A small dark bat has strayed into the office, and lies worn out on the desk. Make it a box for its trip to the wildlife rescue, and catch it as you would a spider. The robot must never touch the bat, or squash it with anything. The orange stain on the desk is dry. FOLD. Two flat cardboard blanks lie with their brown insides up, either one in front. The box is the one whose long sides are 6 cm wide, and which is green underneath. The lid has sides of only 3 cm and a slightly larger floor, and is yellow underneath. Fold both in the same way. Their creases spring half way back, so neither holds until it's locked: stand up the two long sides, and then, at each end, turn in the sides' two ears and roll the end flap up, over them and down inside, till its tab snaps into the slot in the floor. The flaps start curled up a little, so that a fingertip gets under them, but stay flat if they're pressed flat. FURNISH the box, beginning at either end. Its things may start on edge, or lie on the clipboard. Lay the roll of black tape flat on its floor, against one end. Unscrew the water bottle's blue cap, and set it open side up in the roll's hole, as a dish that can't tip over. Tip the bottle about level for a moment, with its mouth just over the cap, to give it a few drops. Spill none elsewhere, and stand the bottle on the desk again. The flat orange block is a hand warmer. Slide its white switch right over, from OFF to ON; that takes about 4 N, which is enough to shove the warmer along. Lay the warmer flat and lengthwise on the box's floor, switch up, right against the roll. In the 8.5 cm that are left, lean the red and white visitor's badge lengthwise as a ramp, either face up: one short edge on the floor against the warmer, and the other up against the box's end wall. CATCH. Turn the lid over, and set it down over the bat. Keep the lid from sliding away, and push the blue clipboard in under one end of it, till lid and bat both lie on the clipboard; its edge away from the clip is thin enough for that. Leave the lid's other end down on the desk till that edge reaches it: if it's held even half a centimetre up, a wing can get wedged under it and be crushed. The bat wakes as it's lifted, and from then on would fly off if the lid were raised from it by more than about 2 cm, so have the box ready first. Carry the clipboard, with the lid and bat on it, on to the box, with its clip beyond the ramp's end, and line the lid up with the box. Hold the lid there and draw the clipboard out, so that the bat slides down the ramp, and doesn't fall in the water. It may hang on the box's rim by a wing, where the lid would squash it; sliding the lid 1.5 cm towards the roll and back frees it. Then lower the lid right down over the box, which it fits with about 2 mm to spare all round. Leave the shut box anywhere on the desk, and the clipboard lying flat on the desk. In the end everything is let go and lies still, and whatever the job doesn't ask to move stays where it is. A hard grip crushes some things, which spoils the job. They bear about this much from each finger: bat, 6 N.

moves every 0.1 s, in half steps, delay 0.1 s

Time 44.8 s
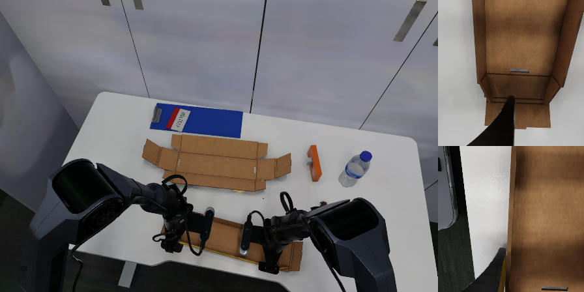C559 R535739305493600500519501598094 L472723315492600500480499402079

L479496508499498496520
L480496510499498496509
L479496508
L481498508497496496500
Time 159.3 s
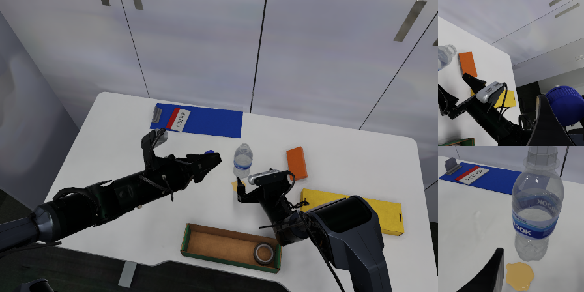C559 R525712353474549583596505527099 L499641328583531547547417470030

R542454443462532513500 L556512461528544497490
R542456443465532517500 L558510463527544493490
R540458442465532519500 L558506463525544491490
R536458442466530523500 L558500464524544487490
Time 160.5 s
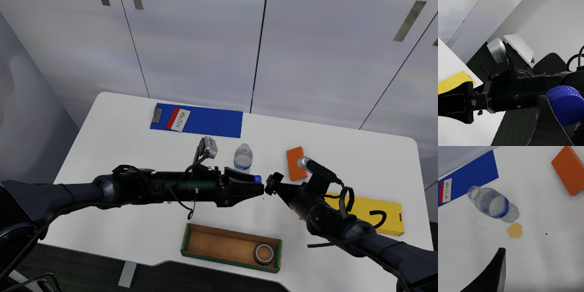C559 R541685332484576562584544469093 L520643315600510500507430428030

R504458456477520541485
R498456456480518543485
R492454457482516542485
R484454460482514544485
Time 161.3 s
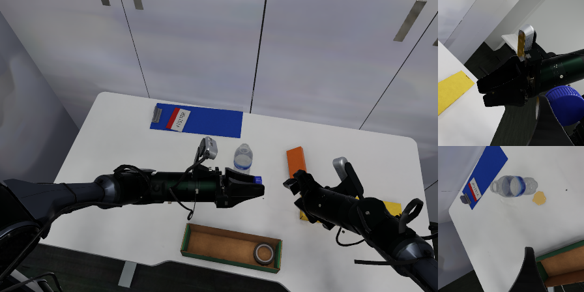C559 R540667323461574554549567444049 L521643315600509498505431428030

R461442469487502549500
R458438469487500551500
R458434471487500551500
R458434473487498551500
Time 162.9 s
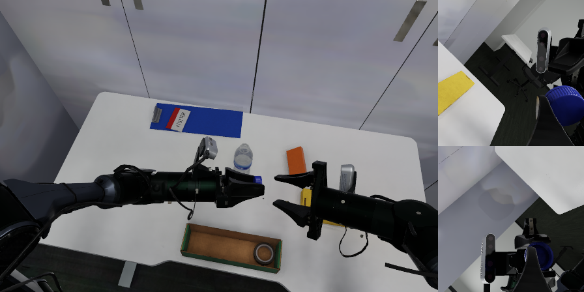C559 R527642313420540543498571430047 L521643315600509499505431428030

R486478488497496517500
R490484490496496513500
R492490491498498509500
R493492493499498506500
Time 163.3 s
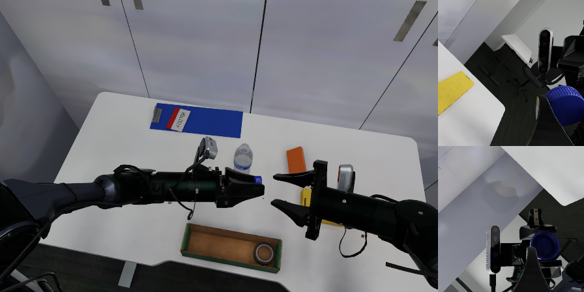C559 R526640313417537542495571429047 L521643315600509499505431428030

R493492493499498506500
R493492493499498506500
R495494493499496506500
R497496494
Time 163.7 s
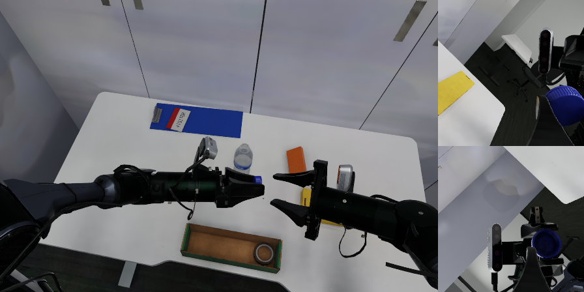C559 R526639313416535542494570429047 L521643315600509499505431428030

R497498496
hold
hold
hold
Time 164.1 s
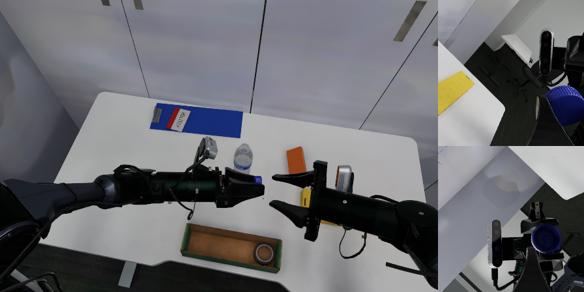C559 R525639312415534541493570429047 L521643315600509499505431428030

R491504508
R483504516
R479506518
R480506522
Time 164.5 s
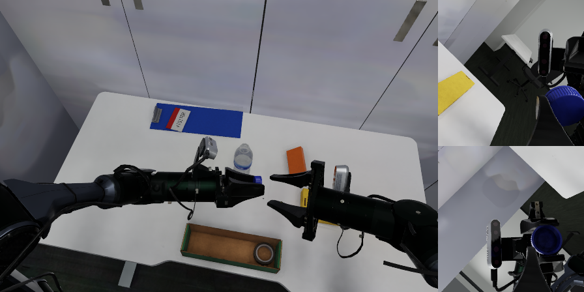C559 R524639312415533540494569428047 L521643315600509499505431428030

R482506522
R489504518
R491504516
R489504516
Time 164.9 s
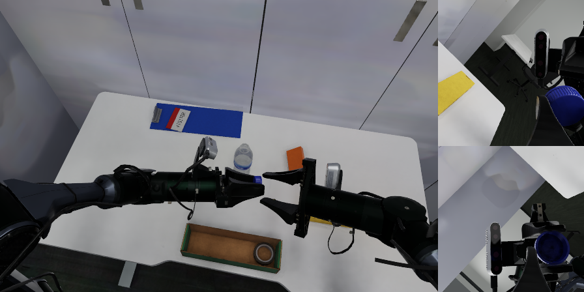C559 R521640314415533540493569428047 L521643315600509499505431428030

R487504517
R487504517
R491504516501502496495
R496502513501502496495
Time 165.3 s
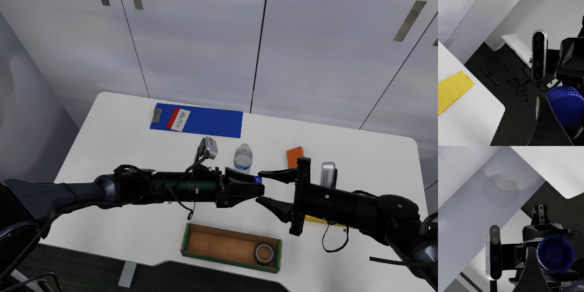C559 R519641315415534540494569428046 L521643315600509499505431428030

R500500510502502498492
R500500508502502498492
R500502508502502498492
R500502508502502498492
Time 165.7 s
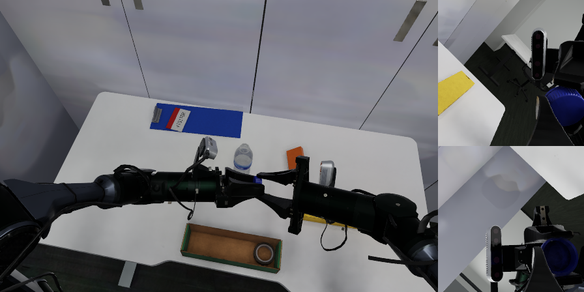C559 R519641316415534540494570428035 L521643315600509499505431428030

R499502506502502498492
R501504504500500498492
R500502502500500498495
R500502502500500498495
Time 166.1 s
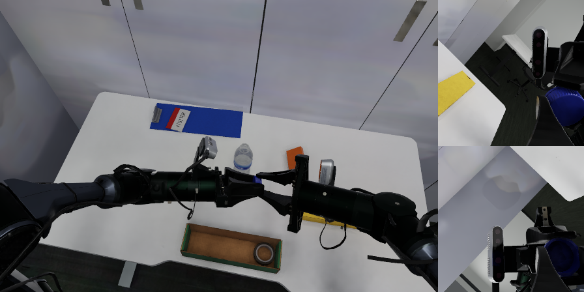C559 R519641316415534541494570429030 L521643315600509499505431428030

R502502500500500498506
hold
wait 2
L500500498500500500526
L500500500500500500526
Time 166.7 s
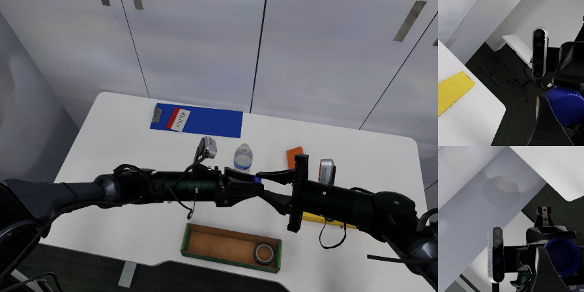C559 R519641316415534541494570429030 L520643315600509499506431428034

L500500498500500500516
hold
hold
hold
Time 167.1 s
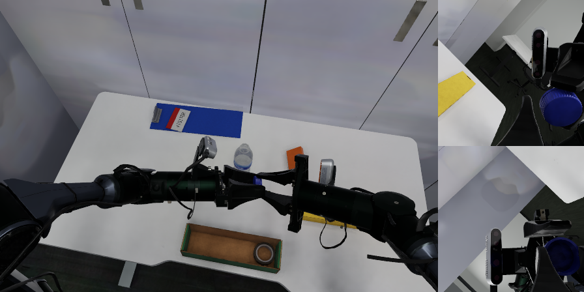C559 R519642316416535541495570429030 L520643315600509499506431428055

hold
R509492494 L469498498
R520488488 L440496497
R527484483 L418496495
R525500479506494491500 L424518506499492504500
R519520480513490481500 L434540519499480506500
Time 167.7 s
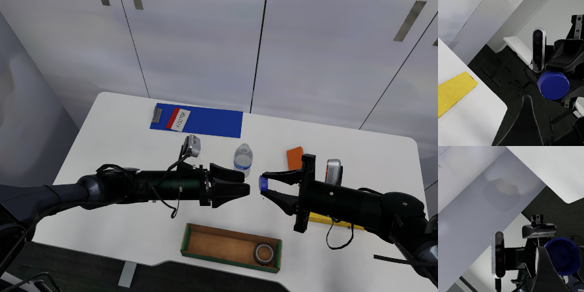C559 R522640316416535542494570429030 L512643316600508501507431428055

R513528485514490479500 L450548524499476506500
R514532487518488474500 L451550530501472508500
R519534492519488470500 L448552536503470507500
R519532494519490472500 L452550536502472510500
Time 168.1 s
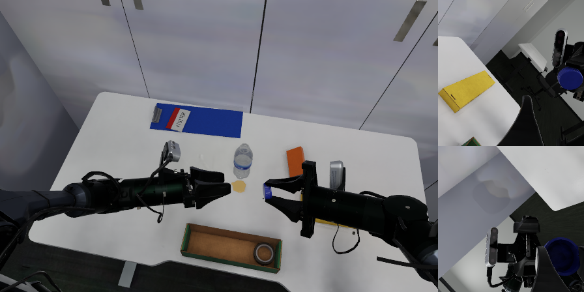C559 R524644313418542539507575434030 L503650320598512514518431430055

R519534494519490472500 L456558537502472512500
R519536494519488472500 L457568541503472516500
R519534494517488472500 L460570538503474516500
R519534494517486472500 L469576540504476520500
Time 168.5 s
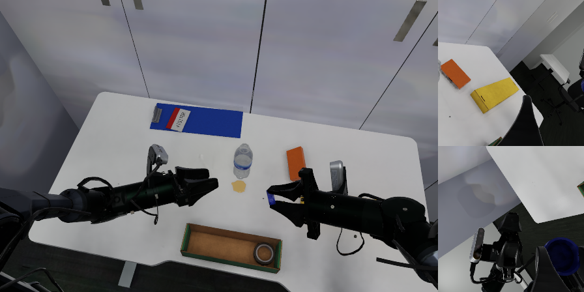C559 R526650312422550538522578442030 L496657326594517530533434432055

R519536494515486473500 L476582543504478522500
R517536495515486473500 L480584545504480524500
R517538495515484473500 L492586544507484525540
R517540495513484473500 L504586544511488526540
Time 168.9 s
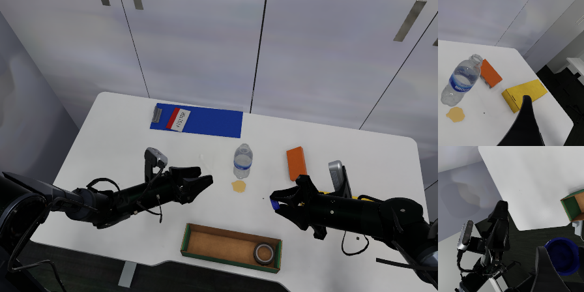C559 R528654311426557536537579451030 L492669334587525542548441435062

R517542495513482473500 L516582544513490526529
R517542493513482473500 L524580542515494526510
R515540493513480473500 L531580543517496523500
R513540493513480473500 L532580541517498523500
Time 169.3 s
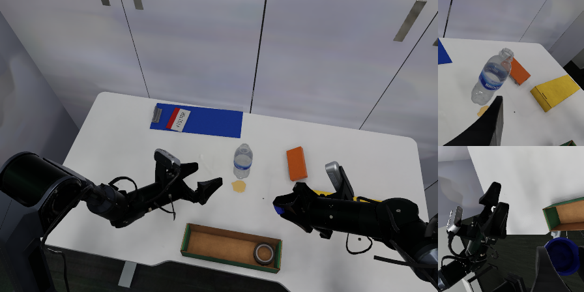C559 R531660310431564534551576461030 L494682341581533549559453434099

R511540494513478473500 L534578540517498523500
R511540492511478473500 L536574540519496523500
R511540492512476475500 L536576538519496525500
R511538492512476475500 L536578538519496525500
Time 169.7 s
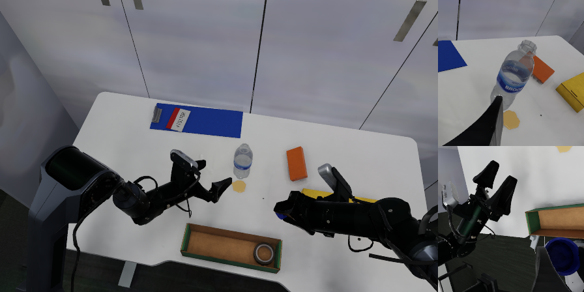C559 R532665309436571531565571472030 L500694348575537554565468431099

R509538494512476475500 L536578538519498525500
R509538494510476476500 L536578538521498523500
R509538494510474478500 L535578536521496523500
R507536495512474477500 L535578536521496523500
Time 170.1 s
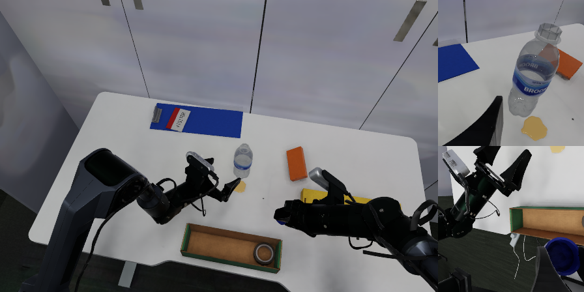C559 R533671307441576526575564484030 L506706355569539561570485430099

R506534497512472477500 L535576536523494522500
R505540495512468475500 L523554522513496516500
R505544495513464473500 L512530508506500509500
R504544497515460473500 L504514499
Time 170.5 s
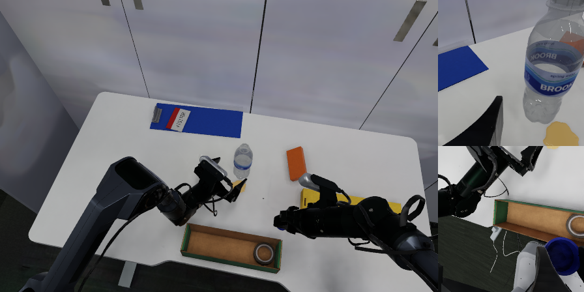C559 R534677306446581521583555500030 L510716361564538567573500431099

R504544499515458473500 L504508497
R502542500516458475500 L503510495
R500542500516456475500 L501510496
R500540500516456475500 L501508496
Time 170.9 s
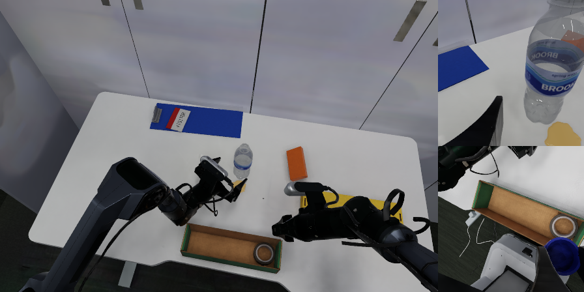C559 R534684304453587514587544522030 L510717361563539567573500431099

R498540502516456477500 L502504498
R498540502514454477500
R498540502514454479500
R496540501514454479500
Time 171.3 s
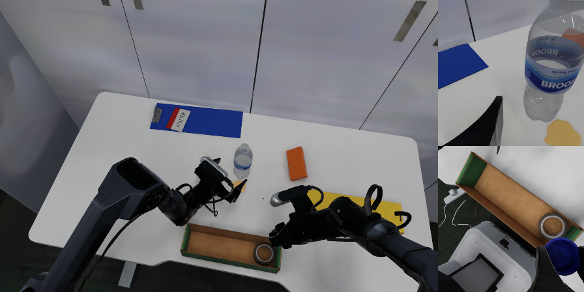C559 R534691302461591509583532545030 L510718361563539567572500431099

R496540501514454479500
R496540503515452481500
R496540503513452481500
R496540503513452483500
